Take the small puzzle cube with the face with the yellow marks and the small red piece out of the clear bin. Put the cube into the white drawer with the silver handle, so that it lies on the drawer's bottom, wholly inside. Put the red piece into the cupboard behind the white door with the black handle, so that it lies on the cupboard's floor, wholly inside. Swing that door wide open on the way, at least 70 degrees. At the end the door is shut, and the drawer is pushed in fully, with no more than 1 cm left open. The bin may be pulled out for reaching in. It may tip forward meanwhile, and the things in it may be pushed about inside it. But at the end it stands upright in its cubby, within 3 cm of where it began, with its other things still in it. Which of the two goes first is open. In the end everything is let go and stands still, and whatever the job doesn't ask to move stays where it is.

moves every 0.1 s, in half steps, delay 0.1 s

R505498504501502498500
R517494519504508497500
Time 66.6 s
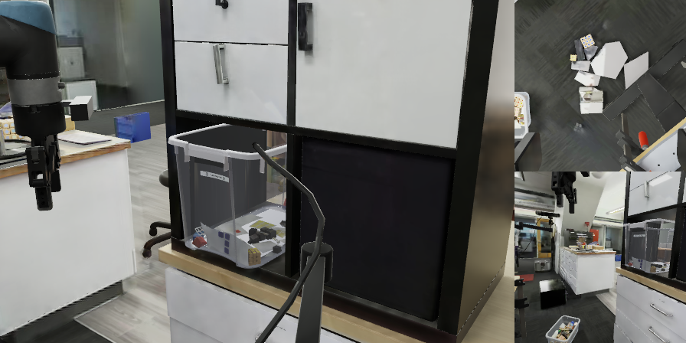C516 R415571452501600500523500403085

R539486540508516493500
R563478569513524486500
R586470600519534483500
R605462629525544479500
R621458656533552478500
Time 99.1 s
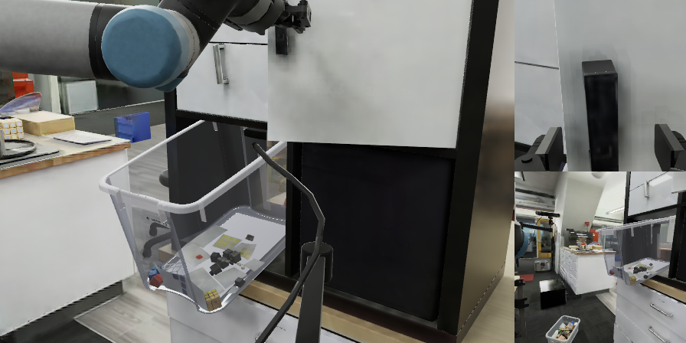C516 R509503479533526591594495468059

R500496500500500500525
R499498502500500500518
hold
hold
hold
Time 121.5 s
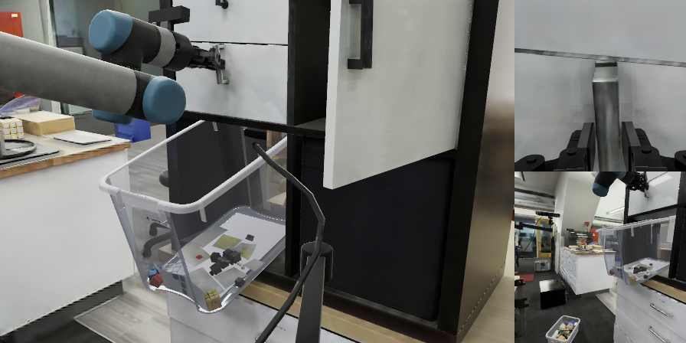C516 R476523545558526577581488443019

hold
R495502496500500500495
R495502496500500500495
R497502496500500500495
R497502496
R497502496
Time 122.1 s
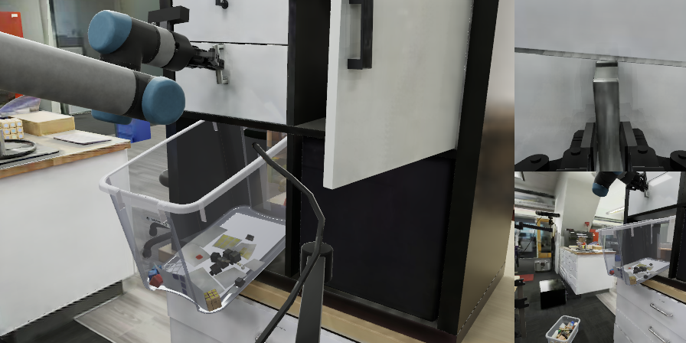C516 R476523545558526577581488443015

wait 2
R498502495470516479485
R500502496465520477490
R500502496466518478490
R500502496476514484490
R500502496486508491483
R500500496494504495482
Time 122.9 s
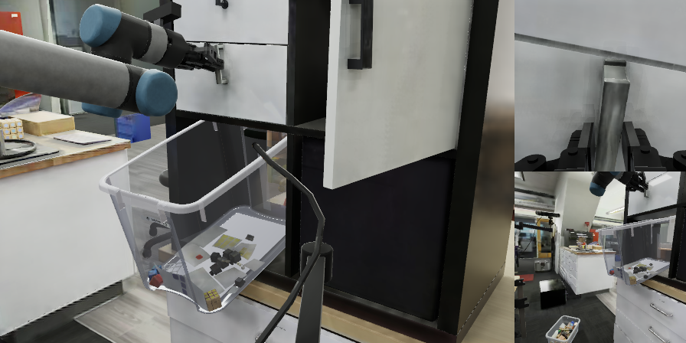C516 R476524545566530569576474440018

R501500498496502498482
hold
hold
hold
hold
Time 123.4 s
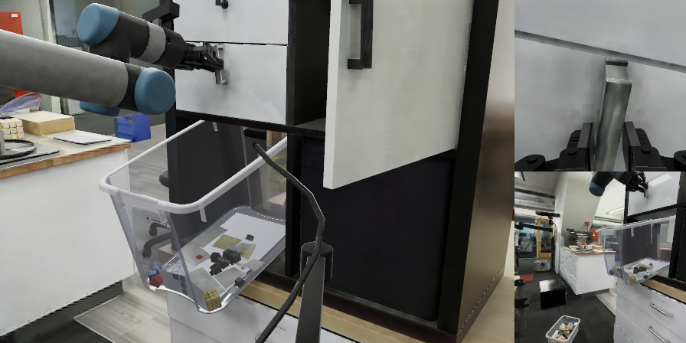C516 R476524545567530568575472439018

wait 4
R497500492
R493498486
R487498476
R480498467
R476498462
R473498459
R476498462
R476498462
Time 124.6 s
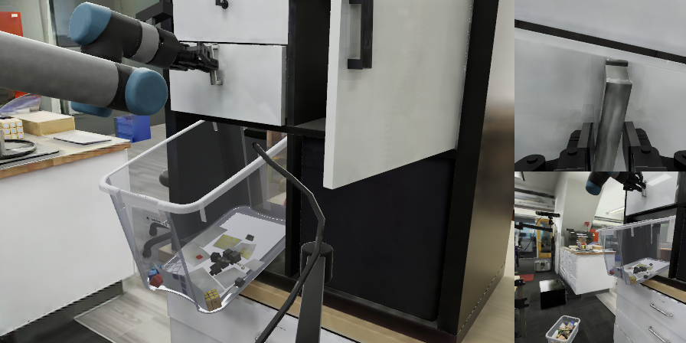C516 R473524541567531568575472439018

R476498462
R476498462
R477498465
R479498466
R481498469
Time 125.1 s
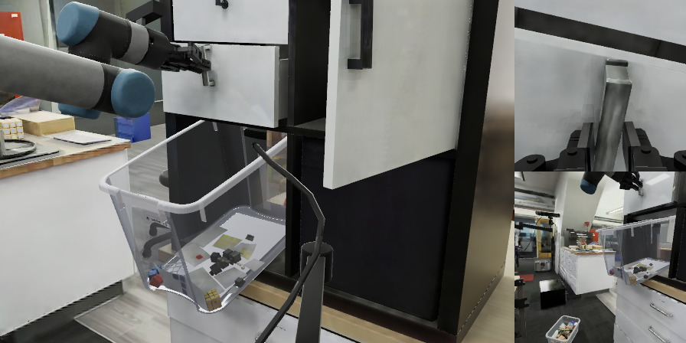C516 R469524536567531568575472439018

R484498473
R487498476
R488498479
R488498479
R490498480
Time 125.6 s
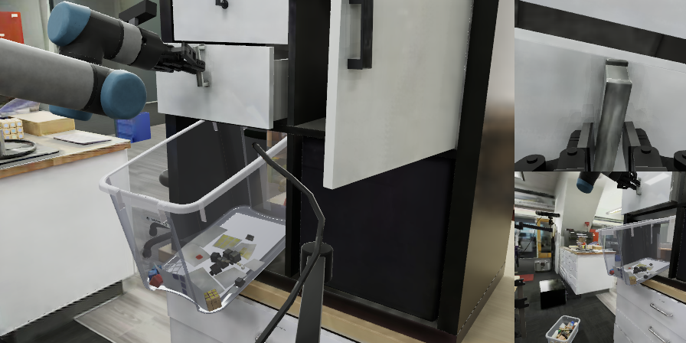C516 R467524532567531568575472439018

R489498481
R491498482
R492498483
R492498485
R493498486
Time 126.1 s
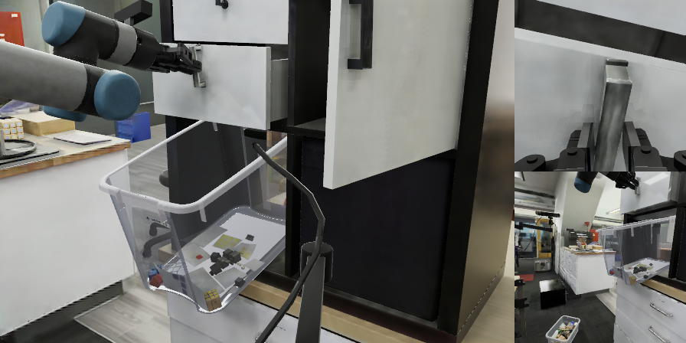C516 R465524530567531568575472439018

R493498486
R494498489
R494498489
R494498489
R496498489
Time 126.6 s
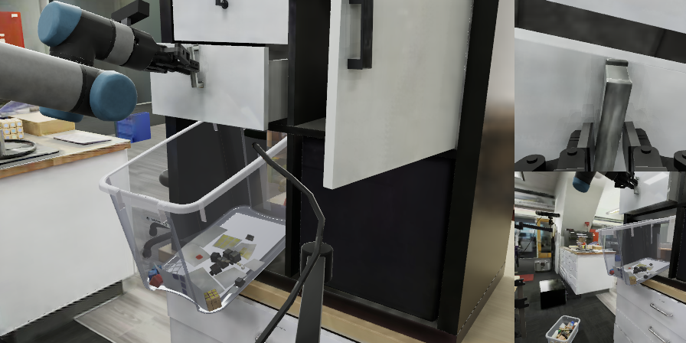C516 R464524529567531568575472439018

R496498489
R496498489
R494498489
R494498489
R494498489
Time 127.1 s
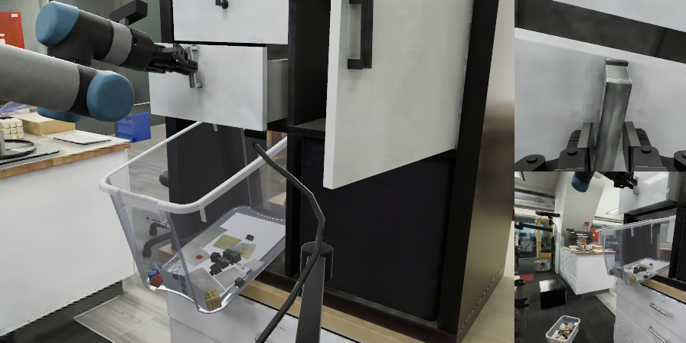C516 R463524528567531568575472439018

R496498489
R497498492501500498529
R499498493501500498529
R498498495501500498529
R500498496501500498529
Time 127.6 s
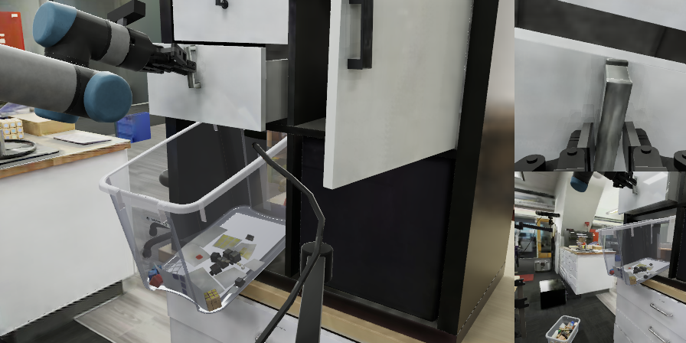C516 R463524527567531568574472439022

R500498496500500500521
R502498496500500500506
hold
hold
hold
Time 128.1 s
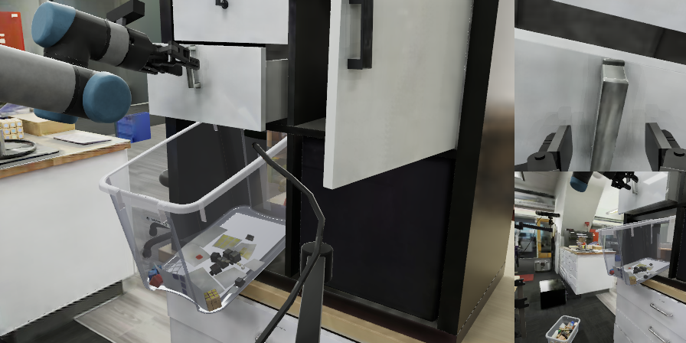C516 R463523526567530568574472439047

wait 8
R493498492502500501500
R483494483505500504500
R477492474507498508500
R471492467508498511500
R470492464510498511500
R475494468507498510500
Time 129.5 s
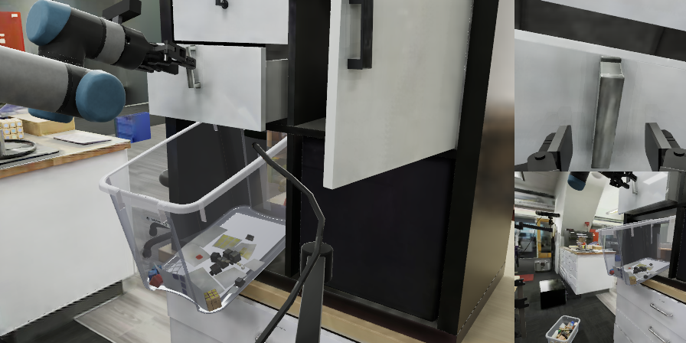C516 R461522524566530569575475439047

R483502470515498520500
R489510471523498531500
R496522467521508541500
R501530465516516545500
R501528470510518540500
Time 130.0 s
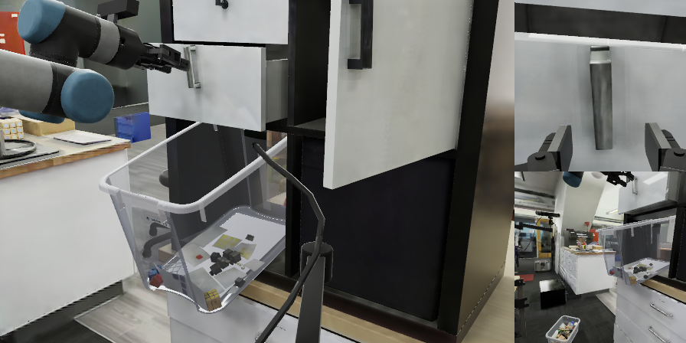C516 R458523520562532572578490438047

R503532470505524542500
R505536469500528542500
R506530474499526535500
R504532473498528537500
R504532473500530538500
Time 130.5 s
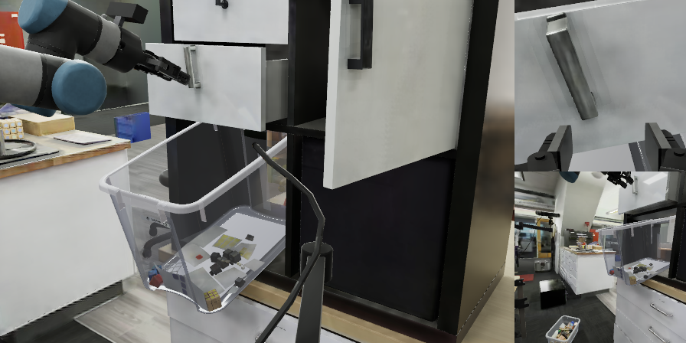C516 R459528515562544565570508429047

R501528478500526533500
R502530477499528535500
R502532477500528538500
R501530478500526533500
R501532478500528533500
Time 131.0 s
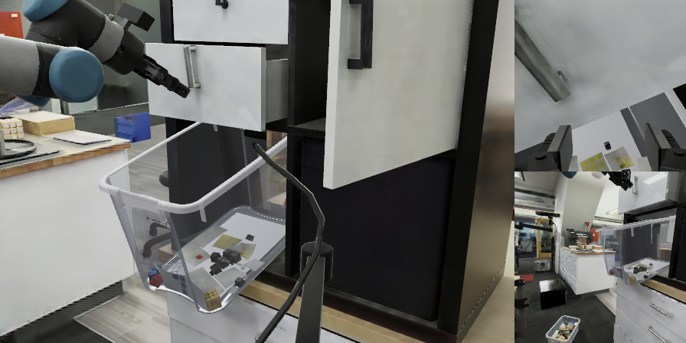C516 R460533512561556556556519419047

R501534478502530534500
R500532480501528531500
R500536482501530531500
R500540482501532531500
R499542484501532531500
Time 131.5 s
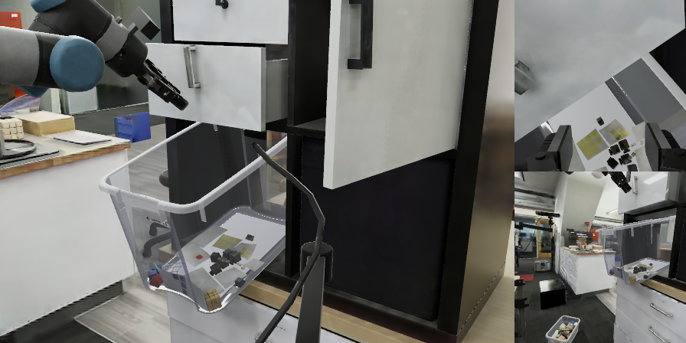C516 R460538508559566547539528412047

R499544484502532529500
R499546484503534530500
R500548487504534529500
R499538488503526521500
R498540490501526521500
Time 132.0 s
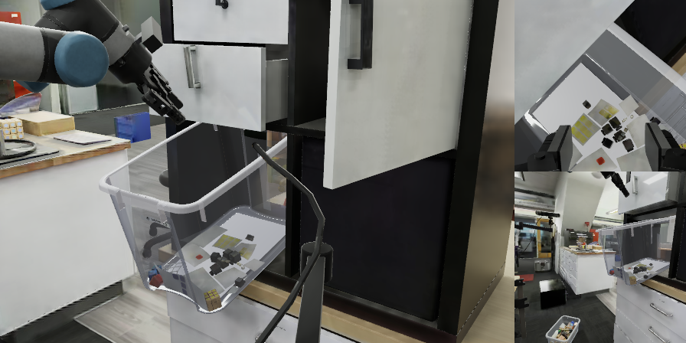C516 R460544506555574538519534408047

R497540492502526519500
R497544492504530520500
R499540493503526517500
R497542492503528517500
R496544494504528515500
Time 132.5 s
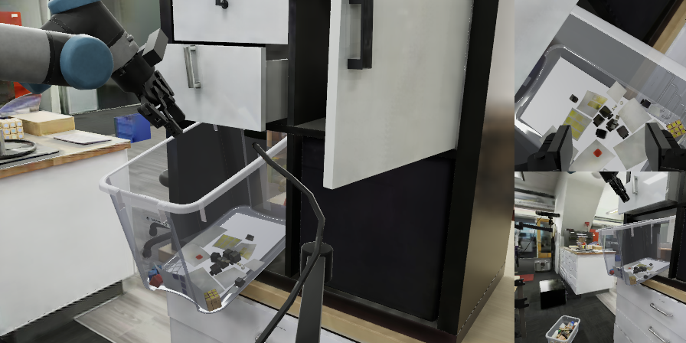C516 R460550504552579532502537407047

R496548494504530515500
R496548494504528515500
R495550496504530515500
R495554496505530513500
R495554496505530513500
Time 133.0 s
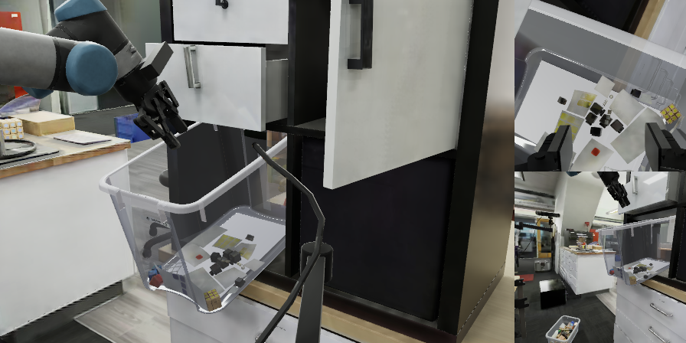C516 R460556503550582526485539409047

R495556496506530511500
R495546496505524509500
R496548498503524508500
R497548501504524506500
R498550504504526506500
